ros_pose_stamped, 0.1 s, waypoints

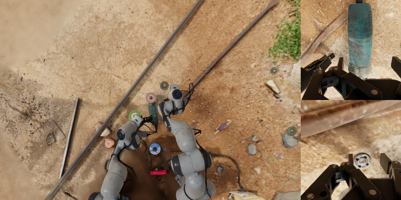R 637 -438 14, 1 1 -100, -23 97 1, 53. L 570 -199 108, 10 -55 -83, 29 81 -51, 88. Camera 609 -252 1548, 5 -2 -100, -39 -92 0
right_pose: {position: {x: 0.6375, y: -0.4382, z: 0.0143}, orientation: {x: -0.115, y: 0.993, z: 0.006, w: 0.007}}
right_gripper: {position: 0.0528}
left_pose: {position: {x: 0.5695, y: -0.1985, z: 0.1085}, orientation: {x: 0.124, y: 0.948, z: -0.281, w: 0.089}}
left_gripper: {position: 0.0884}

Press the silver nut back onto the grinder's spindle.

right_pose: {position: {x: 0.6358, y: -0.4379, z: 0.0144}, orientation: {x: -0.116, y: 0.993, z: 0.008, w: 0.005}}
right_gripper: {position: 0.0530}
left_pose: {position: {x: 0.5682, y: -0.2044, z: 0.1007}, orientation: {x: 0.142, y: 0.947, z: -0.276, w: 0.077}}
